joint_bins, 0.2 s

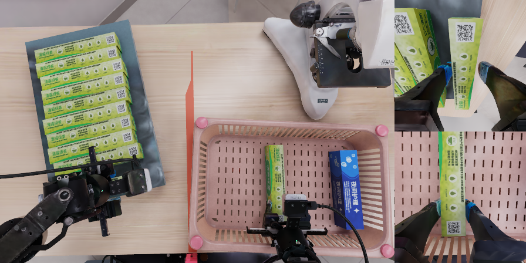R joints -23 33 -19 93 35 -20 -24, 201 -208 38, 53 -2 -85, -4 -100 0, 26. L joints -47 -47 74 90 -49 -34 67, 257 161 110, 0 -5 -100, -98 -19 1, 40. Camera 292 -18 714, 13 -1 -99, -3 -100 0

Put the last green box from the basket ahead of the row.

119 138 133 155 130 118 113 0 121 121 124 143 112 131 143 113
